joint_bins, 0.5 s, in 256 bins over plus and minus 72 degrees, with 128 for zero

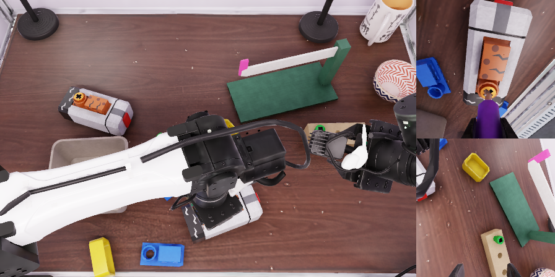R joints 38 59 53 -44 -1 -46, 227 -221 210, 50 40 -77, 86 -22 45, 41. L joints -70 128 122 -84 0 -10, 148 -3 132, -1 0 -100, -86 -51 1, 22. Camera 3 0 723, 43 0 -90, 0 -100 0

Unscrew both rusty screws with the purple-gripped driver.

128 128 128 128 128 128 111 128 127 128 128 129 39 0
